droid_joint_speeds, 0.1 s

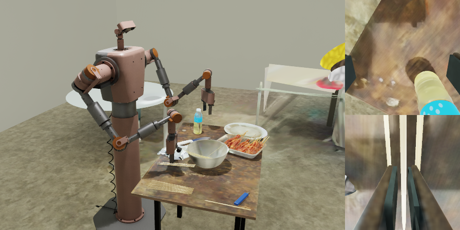R joints 133 -82 -130 -84 33 112 31, 394 -175 26, 0 0 -100, 19 -98 0, 8. L joints -115 -99 90 -107 14 132 -36, 450 426 139, 0 4 -100, 66 -75 -3, 78. Camera 947 -1676 890, -32 88 -34, 94 34 0

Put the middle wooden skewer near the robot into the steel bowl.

[0.00, -0.01, -0.01, 0.03, 0.00, -0.03, -0.01, 0.91, 0.00, 0.00, 0.00, 0.00, 0.00, 0.00, 0.00, 0.00]
